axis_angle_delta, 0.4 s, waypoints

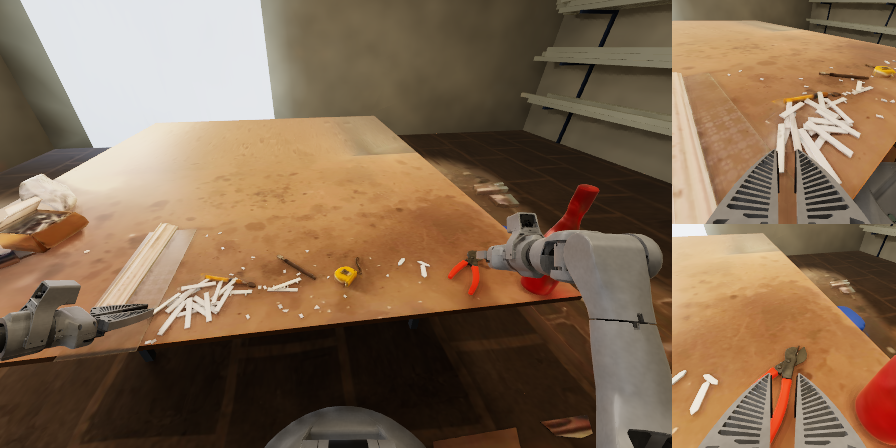R 485 -406 95, 76 -10 -64, -13 -99 0, 31. L 345 515 37, 70 -44 -56, -51 -86 5, 21. Base. Camera -113 26 598, 84 0 -55, 0 -100 0

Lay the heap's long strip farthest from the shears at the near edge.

right position: 0.0 0.0 0.0; gripper: 3.2
left position: 1.3 0.1 -1.1; rotation: 0.26 -0.93 0.26 0.6; gripper: 2.1
base: 0.0 0.0 0.0
